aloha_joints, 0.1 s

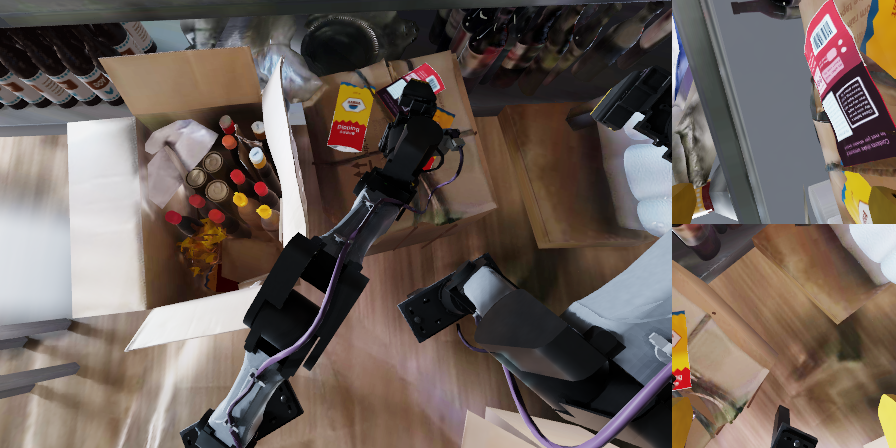R joints -71 70 90 -83 -3 -5, 89 -460 640, 20 -41 -89, -90 -43 -1, 93. L joints -63 142 98 25 -23 91, 361 -327 430, 75 -59 -30, -14 29 -94, 83. Camera 97 -30 1026, 20 -10 -97, -49 -87 -1
[-1.093, 2.471, 1.713, 0.429, -0.403, 1.580, 0.90, -1.244, 1.223, 1.577, -1.451, -0.058, -0.095, 1.00]

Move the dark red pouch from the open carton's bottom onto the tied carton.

[-1.090, 2.464, 1.708, 0.427, -0.394, 1.572, 0.90, -1.244, 1.223, 1.577, -1.451, -0.058, -0.095, 1.00]
